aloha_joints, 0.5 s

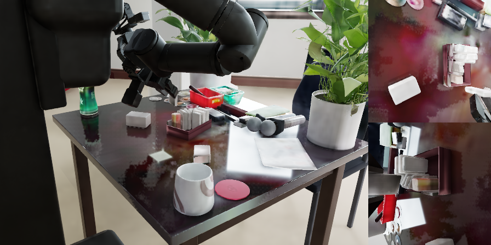R joints -57 -34 112 -134 99 6 86, 265 11 162, 70 23 -68, -30 95 1, 30. L joints 42 76 30 -143 26 50 -50, 288 272 213, 11 -41 -90, -96 -28 1, 106. Camera -310 -865 475, 54 75 -37, 81 -59 0
[0.739, 1.334, 0.519, -2.490, 0.460, 0.874, -0.866, 1.00, -0.986, -0.602, 1.950, -2.344, 1.735, 0.097, 1.505, 0.28]

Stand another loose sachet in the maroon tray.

[0.739, 1.334, 0.519, -2.490, 0.460, 0.874, -0.866, 1.00, -0.940, -0.603, 2.002, -2.274, 1.884, 0.129, 1.473, 0.22]
